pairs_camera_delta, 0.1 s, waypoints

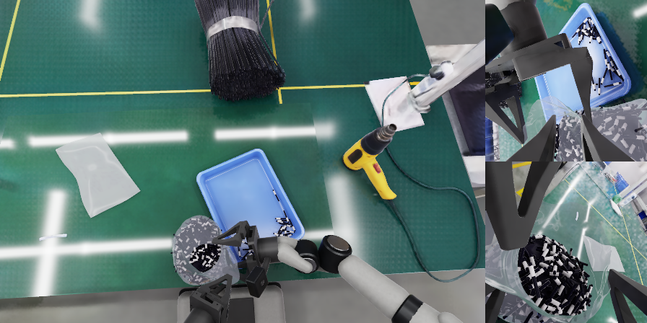R -47 219 643, -96 18 20, -24 -90 -36, 85. L -34 265 603, 45 -43 79, -7 86 51, 21. Camera 852, 3 -32 -95

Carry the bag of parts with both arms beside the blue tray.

R: position x=+41 y=-50 z=-24 rotation rx=+0.4 ry=+0.7 rz=+4.5 grip=-20 | L: position x=+41 y=-38 z=-18 rotation rx=+1.1 ry=+0.9 rz=+0.3 grip=-11
